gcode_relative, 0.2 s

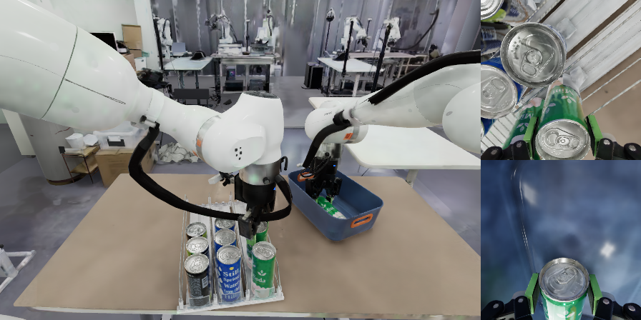R 565 -240 36, -35 5 -94, 40 -89 -20, 53. L 332 -13 126, -1 -1 -100, 86 -50 -1, 54. Camera -152 17 590, 88 2 -47, 3 -100 0

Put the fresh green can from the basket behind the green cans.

T1 G91 G1 X0.6 Y-0.8 Z0.3 A0.0 B0.0 C0.0 S12.9
T2 G91 G1 X15.7 Y2.6 Z0.0 A0.3 B-0.1 C3.9 S14.2
